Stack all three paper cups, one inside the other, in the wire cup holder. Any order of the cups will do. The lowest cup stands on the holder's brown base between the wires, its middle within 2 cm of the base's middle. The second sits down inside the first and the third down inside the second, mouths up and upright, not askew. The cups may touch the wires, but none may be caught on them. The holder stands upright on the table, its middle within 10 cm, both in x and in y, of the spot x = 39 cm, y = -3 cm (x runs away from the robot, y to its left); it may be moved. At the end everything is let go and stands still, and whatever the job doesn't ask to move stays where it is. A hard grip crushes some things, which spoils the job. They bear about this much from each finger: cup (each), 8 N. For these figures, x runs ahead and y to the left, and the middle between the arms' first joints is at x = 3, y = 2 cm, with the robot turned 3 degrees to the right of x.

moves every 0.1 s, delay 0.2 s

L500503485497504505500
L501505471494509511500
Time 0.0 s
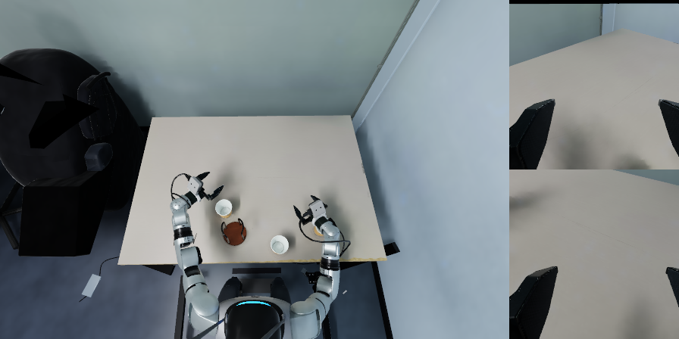C563 R550734332456534583587496548082e561726251 L461717351569516571572497431082e442709273

L503503461493513514500
L505501460493514514500
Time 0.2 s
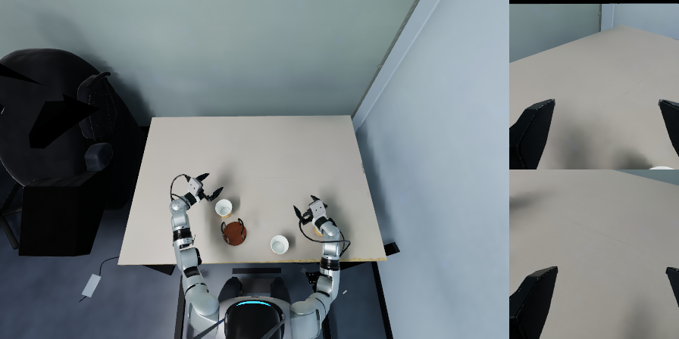C563 R550734332456534583587496548082e561726251 L460720346570523567570499428082e440711271

L506505459492513513500
L506506459492513513500
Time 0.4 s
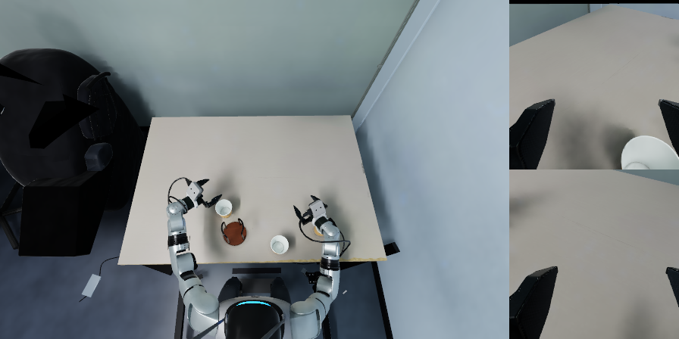C563 R550734332456534583587496548082e561726251 L460720339573533560563502423082e436712268

L504507459491513513500
L503508459491513514500
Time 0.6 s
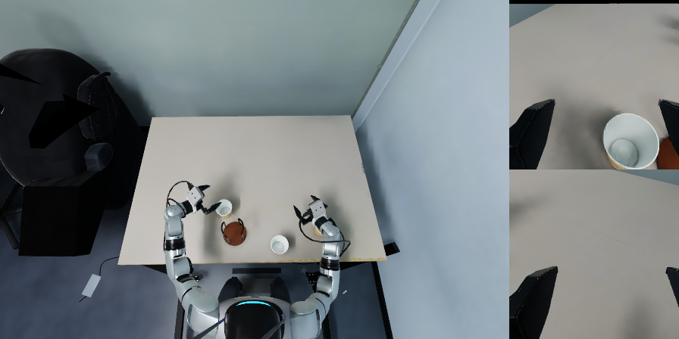C563 R550734332456534583587496548082e561726251 L461722332574542553557503418082e433712264

L504511460491512514500
L505513460491512513500
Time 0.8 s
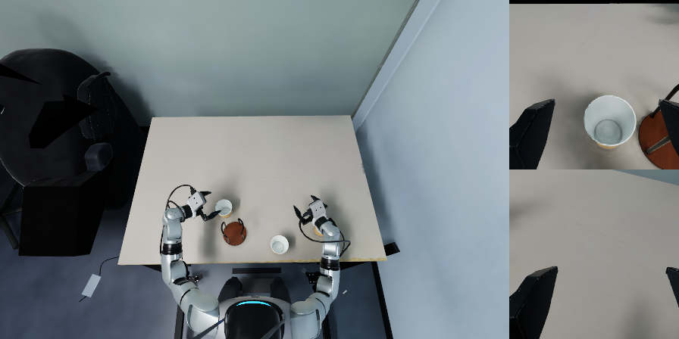C563 R550734332456534583587496548082e561726251 L461723325573552544549504413082e430711262

L503508474495508508500
L503508478495507507500e490491490
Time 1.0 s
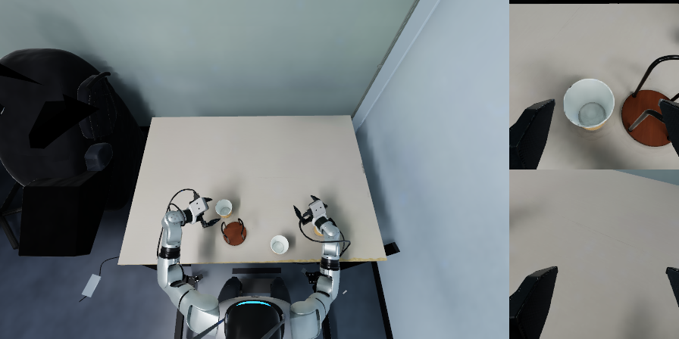C563 R550734332456534583587496548082e561726251 L462726318571561535542503409082e428710259

L502509479495506507500e490489490
L501511478494506508500
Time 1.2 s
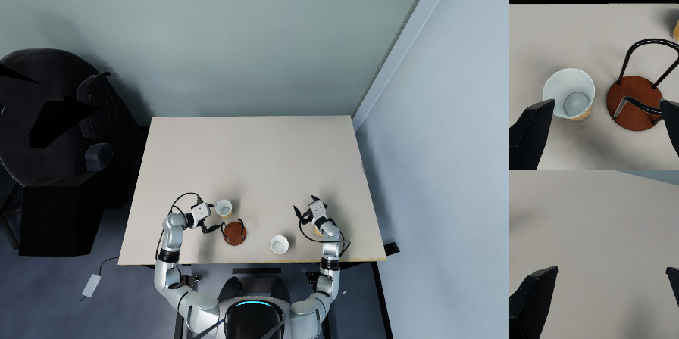C563 R550734332456534583587496548082e561726251 L463727314570565530537503407082e426709257

L502508486496504504500
L501506490497503503500
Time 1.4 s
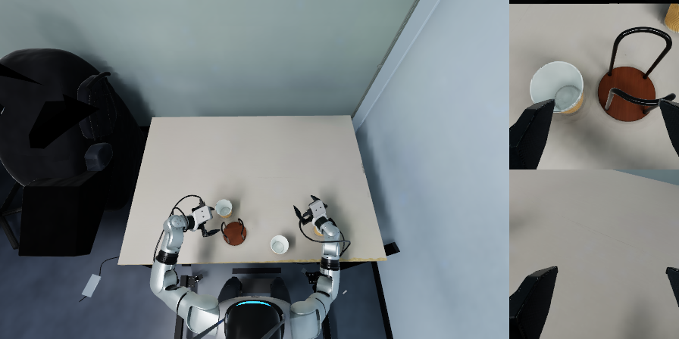C563 R550734332456534583587496548082e561726251 L463729310568569526534503406082e425708256

L500506490497502503500
L499506490497502504500
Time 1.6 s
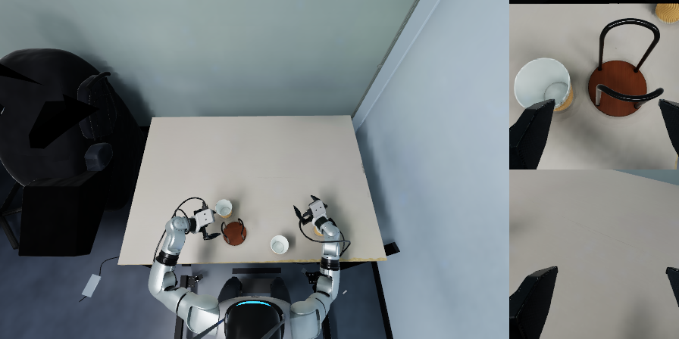C563 R550734332456534583587496548082e561726251 L464730308567571522530501405082e424707255

L498505492497501504500e495491495
L497505493498501503500e495491496
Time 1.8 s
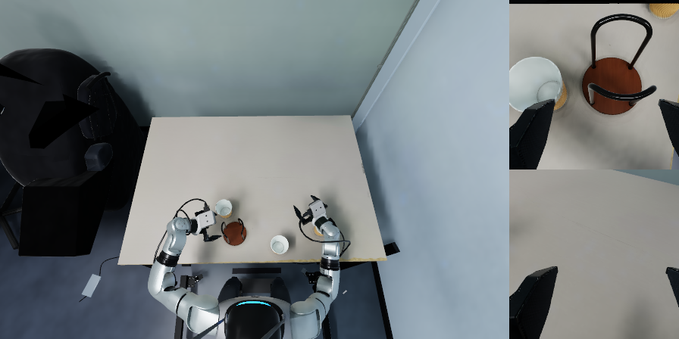C563 R550734332456534583587496548082e561726251 L464731305565573519527501404082e424706255

L498504494498500502500
L501503494499501501500
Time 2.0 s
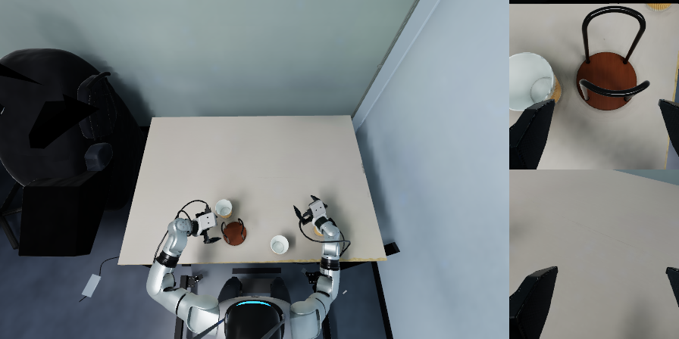C563 R550734332456534583587496548082e561726251 L464733304563576517526500403082e423705254

L499503495499501502500
L498502497
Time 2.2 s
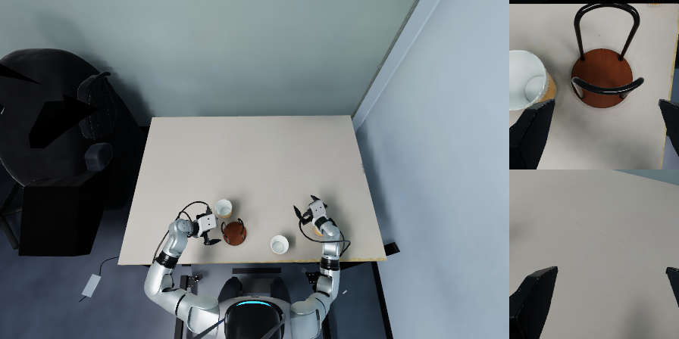C563 R550734332456534583587496548082e561726251 L465733302563577515524499403082e423704254

L497501500
L496500501
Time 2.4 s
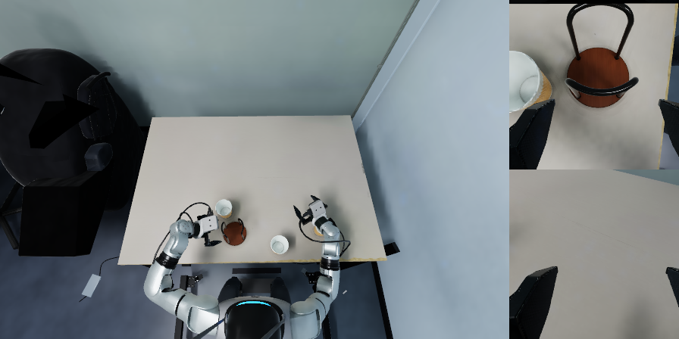C563 R550734332456534583587496548082e561726251 L465734301562577513522499403082e423704254

L496499502
L496499502
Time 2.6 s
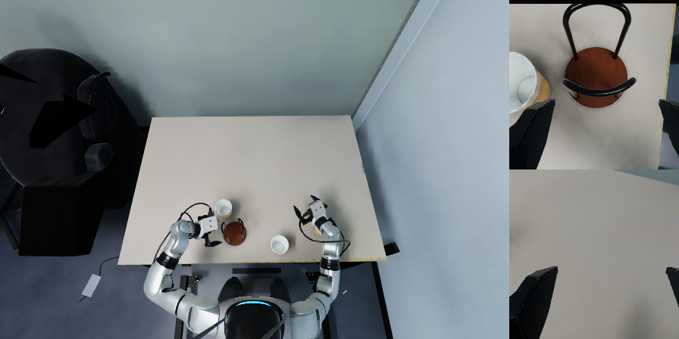C563 R550734332456534583587496548082e561726251 L465734301562577513522499402082e423704254

L496499502
L496499502
L497498502
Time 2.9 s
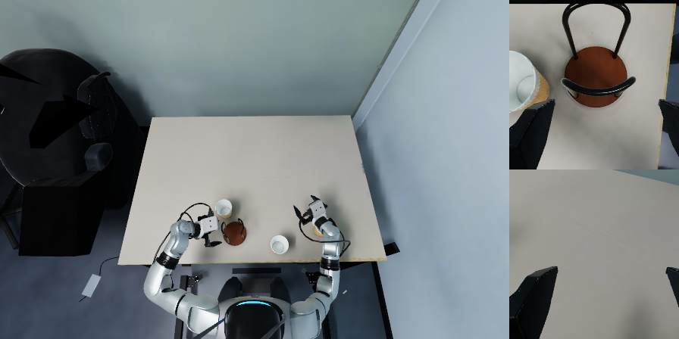C563 R550734332456534583587496548082e561726251 L465734301562578513522499403082e423704254

L498499502
hold
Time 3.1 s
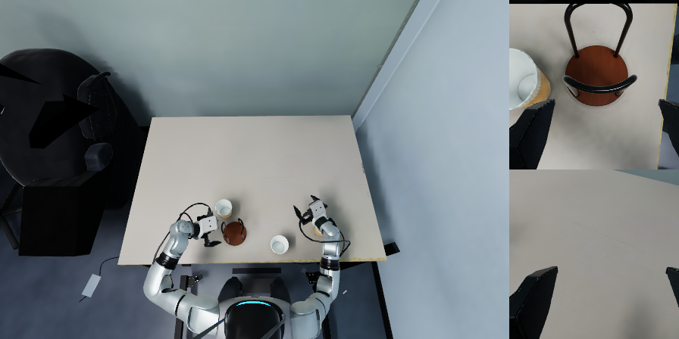C563 R550734332456534583587496548082e561726251 L464734302562577514523499403082e423704254

hold
hold
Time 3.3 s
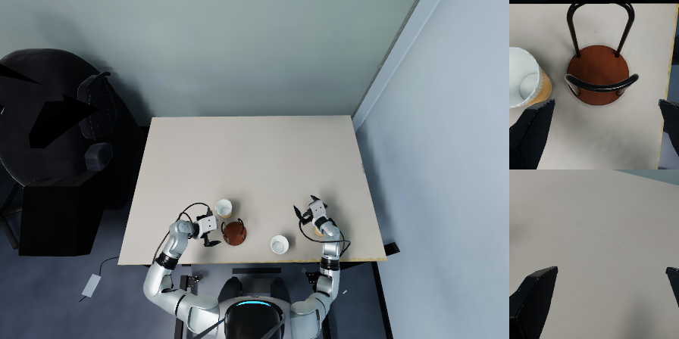C563 R550734332456534583587496548082e561726251 L464734302562577514524499403082e423704253

hold
R510501489494498497500
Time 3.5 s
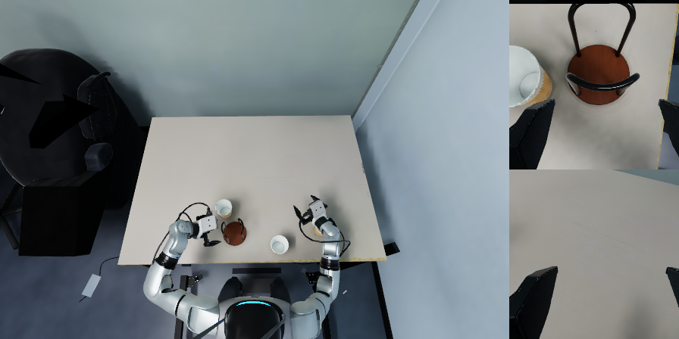C563 R550734332456534583587496548082e561726251 L464734302562577514524499403082e423704254

R520503477488497493500
R519503479489498494500
R516504477488497496500 L508509502500499500500
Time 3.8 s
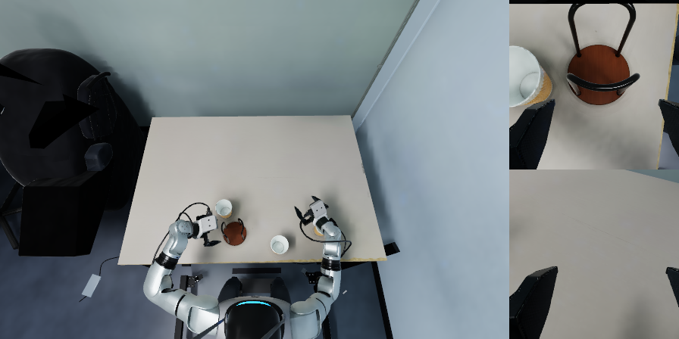C563 R554734328457541580587494550082e563724250 L464734302562577514524499403082e423704254

R520503474486496495500 L515519504
R520502478489498495500 L514518503
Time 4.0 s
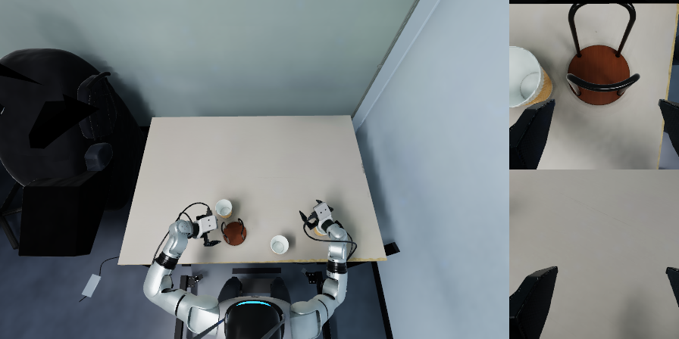C563 R556735325456547577585495552082e567722248 L465734302562577515524499403082e423705254

R518503477488497496500 L510516503
R521505473486497494500 L509515503
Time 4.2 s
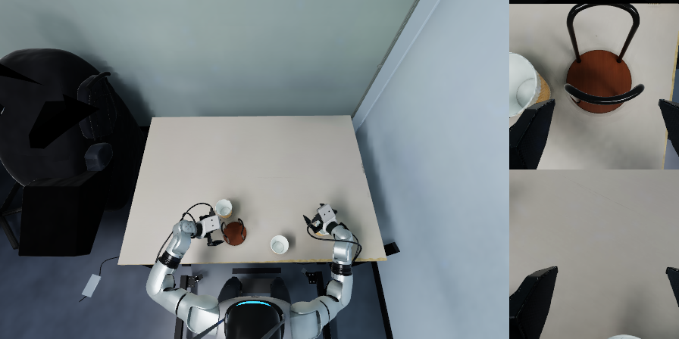C563 R561734321458555572584494554082e569719247 L468738303563577515525499403082e424707255

R520504478488498495500 L507512502
R518505478488498496500 L505510502
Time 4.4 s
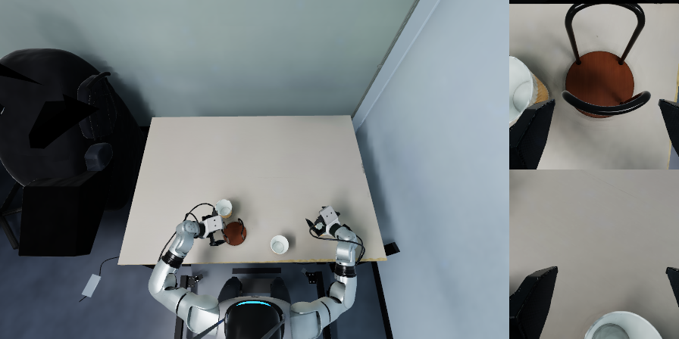C563 R564735316458562567582495556082e572716245 L470740303562577515524499403082e425708256

R519505478488498496500 L504508502
R522504477488499494500 L505508501
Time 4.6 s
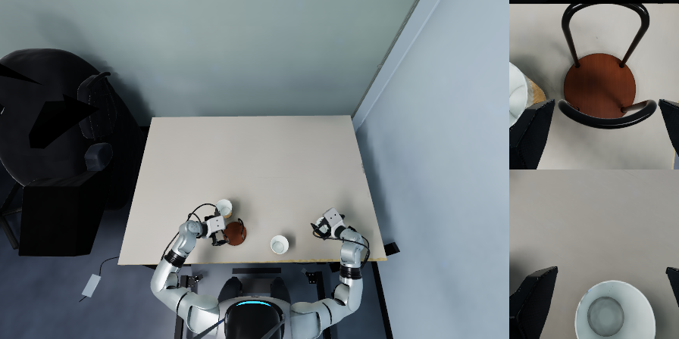C563 R566735313458567561581497558082e574713244 L470741304562577515525499403082e426709256

R514502486493500496500 L503506501
R512502488494500497500 L502504500
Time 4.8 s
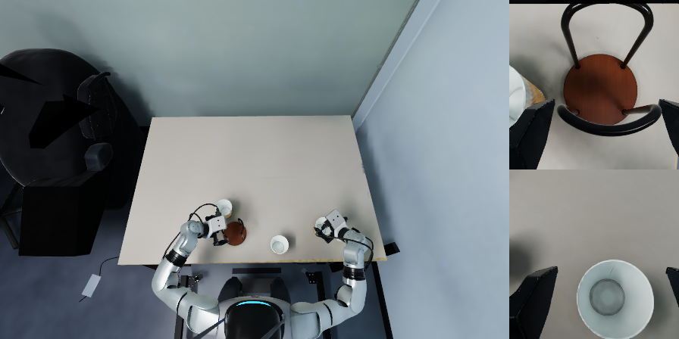C563 R569736309460572556580499560082e575711243 L471743304562577515525499403082e426710257

R512502489494500497500 L501503500
R515502489494500497500 L502503500
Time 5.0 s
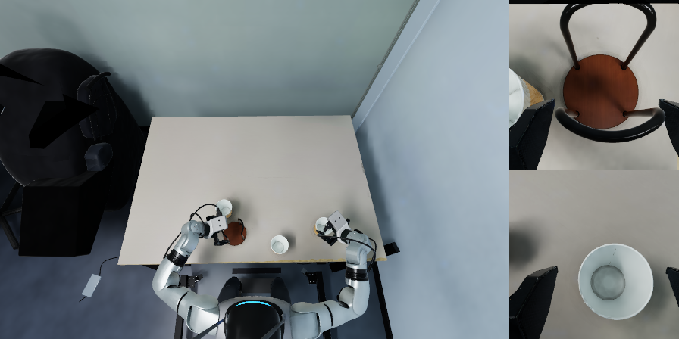C563 R570736308460574554580499561082e575709242 L472743304562577515525499403082e426710257

R513502490495501497500 L502503500
R512501491496501497500 L501503500
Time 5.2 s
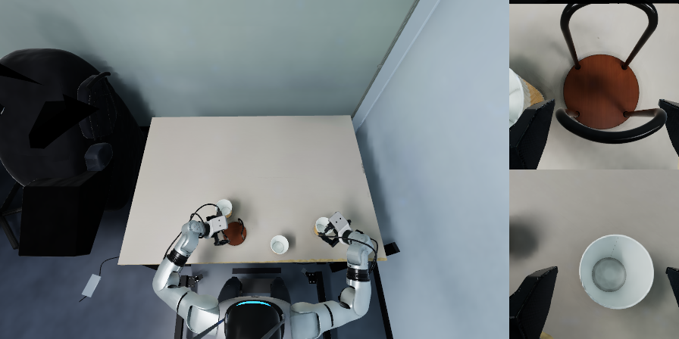C563 R572736305461577550579500562082e576708241 L472743304562577515525499403082e427711257

R511501492496501497500 L501503500
R510500493496500498500 L501503500
